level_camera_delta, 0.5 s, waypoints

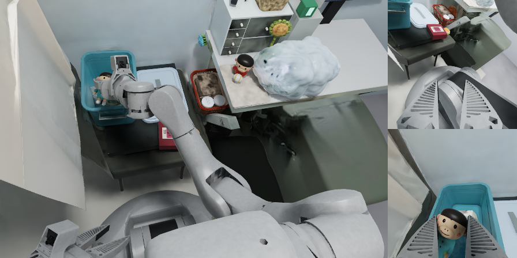R -190 791 575, -41 67 62, 91 23 36, 68. L -101 781 79, 54 72 44, 83 -37 -42, 61. Camera 982, 12 88 46, 99 -14 0

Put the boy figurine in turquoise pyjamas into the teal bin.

R493516524498498495494 L510502504500499497499
